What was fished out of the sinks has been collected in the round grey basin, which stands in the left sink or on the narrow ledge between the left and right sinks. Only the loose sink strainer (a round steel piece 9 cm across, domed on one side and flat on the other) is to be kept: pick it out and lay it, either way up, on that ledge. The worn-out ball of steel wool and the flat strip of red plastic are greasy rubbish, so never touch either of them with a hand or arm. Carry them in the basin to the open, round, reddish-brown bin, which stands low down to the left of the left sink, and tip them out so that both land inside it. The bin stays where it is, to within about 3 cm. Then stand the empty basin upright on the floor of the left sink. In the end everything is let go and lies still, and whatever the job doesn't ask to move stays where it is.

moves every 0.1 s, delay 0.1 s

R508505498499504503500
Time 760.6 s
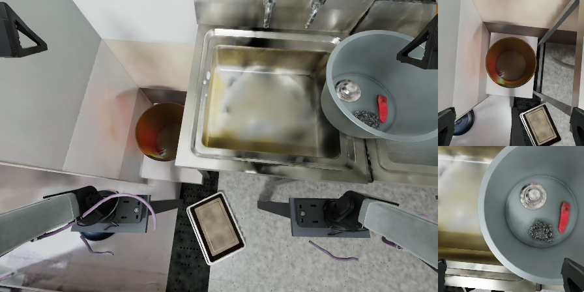C574 R586563311500588547600500499090 L408563317501587549600498501090

R516510496497508506500
R525517493496512510488
R529521492495515514488
R519517494496510513493
R518517494497510514491
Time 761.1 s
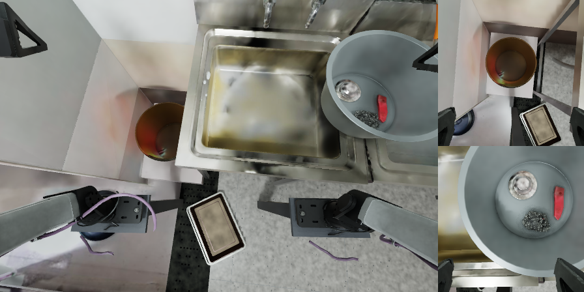C574 R597569308501591541598509480079 L408563317501587549600498501090

R519519492498511515491
R515517493498509513495
R519518492498510514492
R520519493498510515492
R516516494499508513495
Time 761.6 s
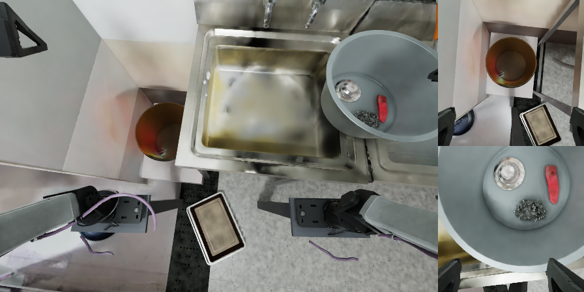C574 R607576305494592538590521463063 L408563317501587549600498501090

R518519492498510514491
R519519491499510515491
R516516493500509513500
R519520490499511514500
R519520490500511515500
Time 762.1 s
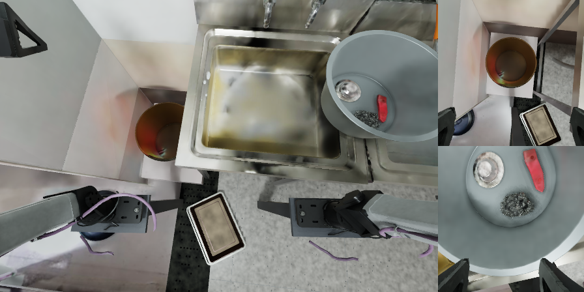C574 R617583301488592536580531448054 L408563317501587549600498501090

R516517493501510514500
R519519491501511514500
R517518492501510513500
R517517492501510513500
R510511495501507510500
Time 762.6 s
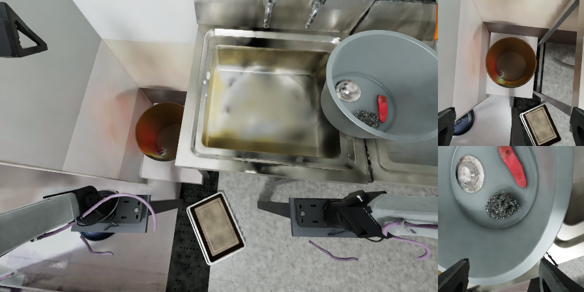C574 R628592295480591537563540434054 L408563317501587549600498501090

R507507497502506509500
R506504498503506508500
R507504498503506508500
R507505498502506508500
R506502500502505507500
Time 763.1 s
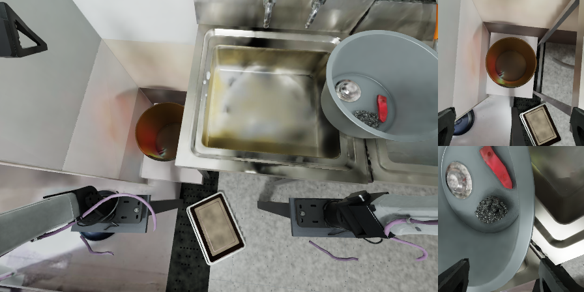C574 R632597293476590538555544429054 L408563317501587549600498501090

R505500501502505506500
R505499501503505505500
R505499501503504505500
R505499501502504505500
R503498502502503505500
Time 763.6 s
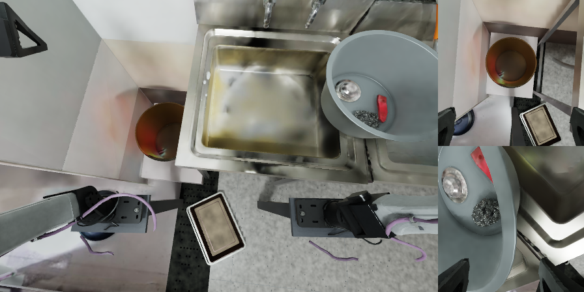C574 R635599292475589539550546426054 L408563317501587549600498501090

R501496503502502504500
R500495503503502503500
R499494503503501503500
R499495503503501503500
R499495503502501503500
R498496502502501503500
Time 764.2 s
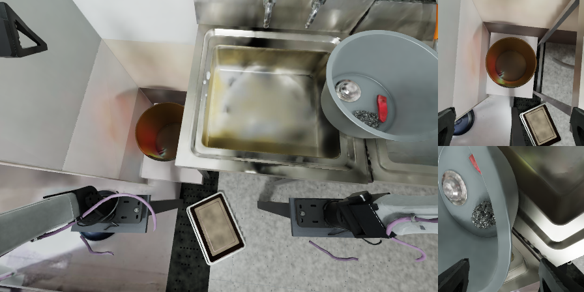C574 R636599292475588540548547426054 L408563317501587549600498501090

R497497501
R496498500
R497499500
hold
hold
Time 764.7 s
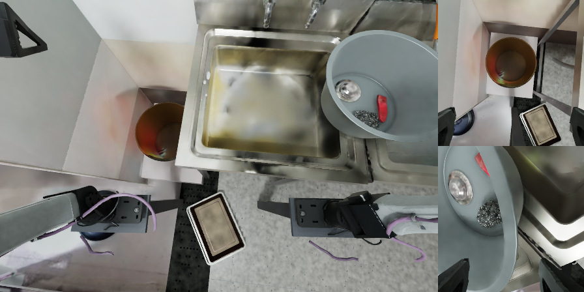C574 R635598292473587541546550426054 L408563317501587549600498501090

hold
hold
R496512503
R492524505
R488536510
R487540514
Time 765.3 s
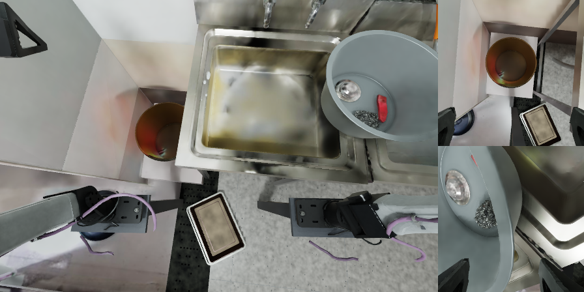C574 R633604292470587540543550425054 L408563317501587549600498501090

R492534518501499496493
R496528517502499494493
R501517513502500494460
R502510508502500495460
R503504504501500496471
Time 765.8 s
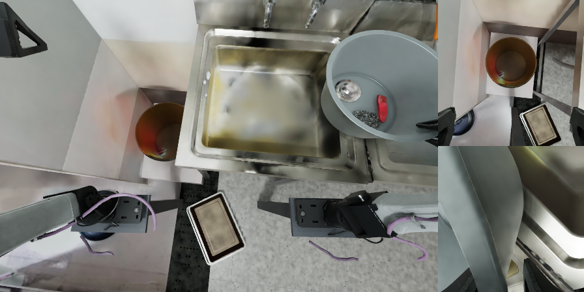C574 R629613297471586541544550425013 L408563317501587549600498501090

R502504501500499496489
R501504501500498496489
R501504501500498496489
R500496500502498498490
R499488499503498499490
R495476497504498500490
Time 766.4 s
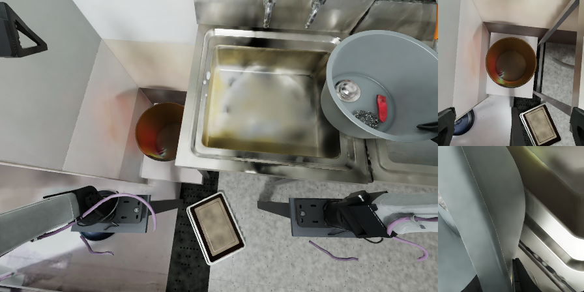C574 R629613297471587541543550425012 L408563317501587549600498501090

R493465495505498500490
R482456489506496500490
R471449484507496501490
R461453482508496502490
R453462481508496504490
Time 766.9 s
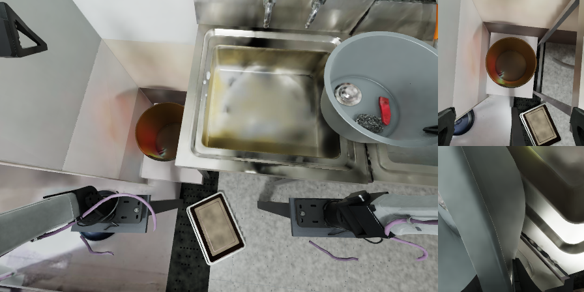C574 R626605292474588539550547427012 L408563317501587549600498501090

R456475485506496506490
R452483488505497508490
R452485492505497507490
R457485496506498505490
R454484499506498505490
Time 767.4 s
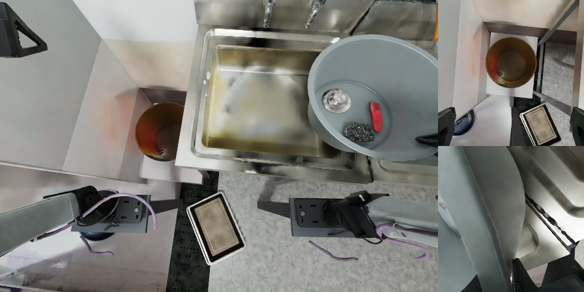C574 R612602284472589537552546428012 L408563317501587549600498501090

R450486503506498505490
R455488503506499506490
R454489504505500506490
R454490505505501506490
R458491507505501507490
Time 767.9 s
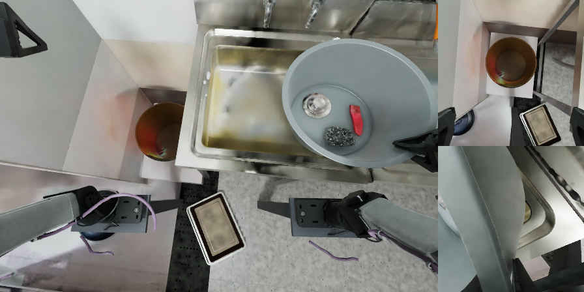C574 R597602283472589535558545432012 L408563317501587549600498501090

R457491507505502507490
R461491508505503507490
R461492509505503506490
R472490508505504506490
R477490509505505506490
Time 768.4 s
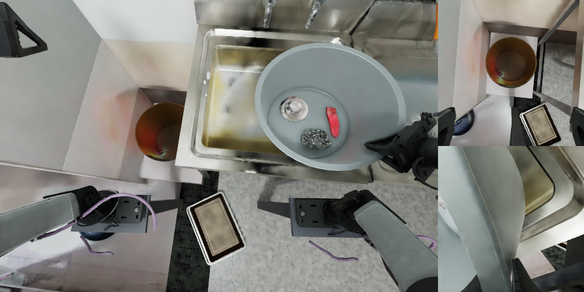C574 R582603282470589533560545434012 L408563317501587549600498501090

R481490510505505506490
R480491510505503505490
R481490510506502505490
R484490511506502505490
R487490512507502504490
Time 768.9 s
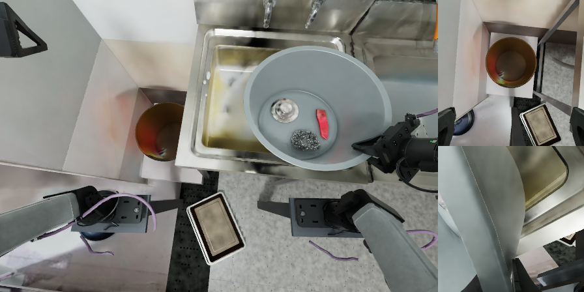C574 R577604282470590532558544431012 L408563317501587549600498501090

R488489512507502504490
R488489512508502503490
R489488513508502503490
R491488513508501503490
R494488513508501504490
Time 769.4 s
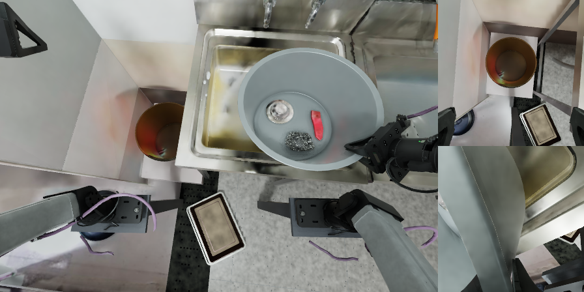C574 R573604282470590531557543430012 L408563317501587549600498501090

R497488513509501504490
R497488513509501503490
R497487513509500503490
R496487513509500503490
R497487513509500503490
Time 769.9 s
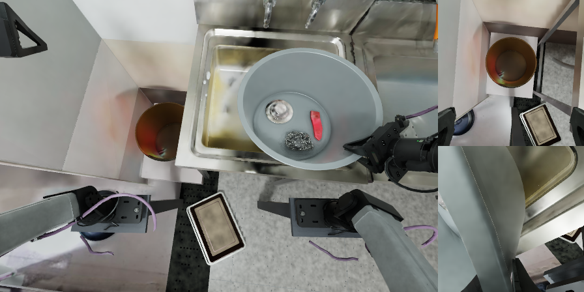C574 R573604282470590531557543430012 L408563317501587549600498501090

R496488511508500503490
R495489509506499504490
R496491507505499503490
R498493505503499502490
R499495503
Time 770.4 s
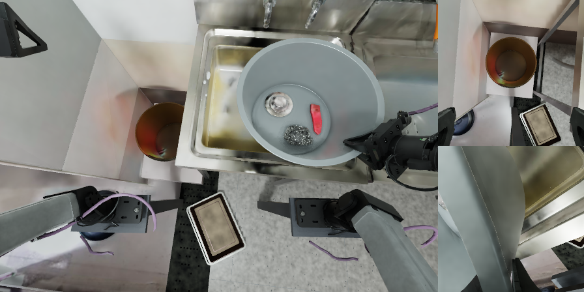C574 R572602284467587537555549433012 L408563317501587549600498501090

R500498502
hold
hold
hold
R497507505499500499490
R494513511498500499490
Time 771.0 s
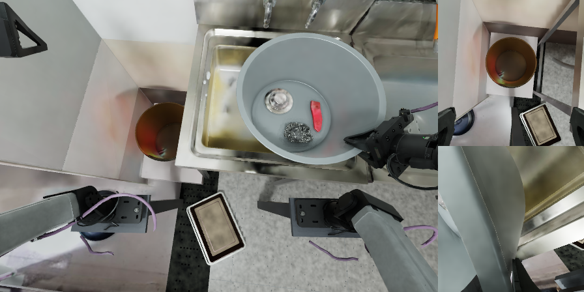C574 R572601285467586538555550433012 L408563317501587549600498501090

R491521517496501500490
R492530519494502499490
R495536520493504498490
R498537522495505496490
R502537527498506495490
